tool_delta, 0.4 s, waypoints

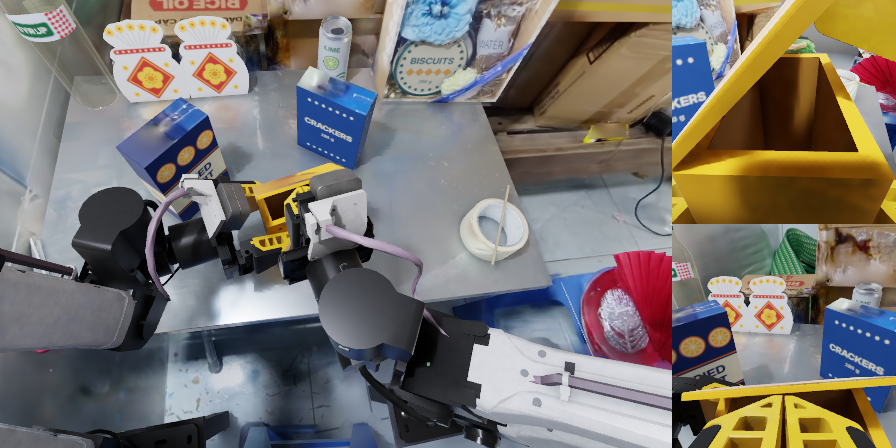R -6 358 196, -36 13 92, 93 5 36, 0. L -40 432 205, 91 10 41, 41 -2 -91, 56. Camera 551, 8 91 41, 100 -9 0

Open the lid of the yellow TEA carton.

R507510507496501501500 L501495500503500500490
